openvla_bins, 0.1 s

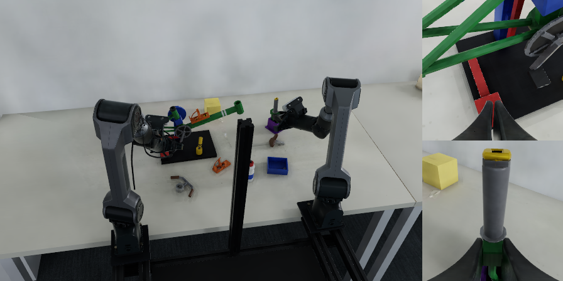R 260 -97 1514, -58 -23 78, 77 -47 43, 16. L -169 19 1366, 11 13 99, 98 13 -13, 0. Camera 1000, 2 -75 -66

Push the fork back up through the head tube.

124 127 119 129 129 130 0 128 128 128 128 128 128 0
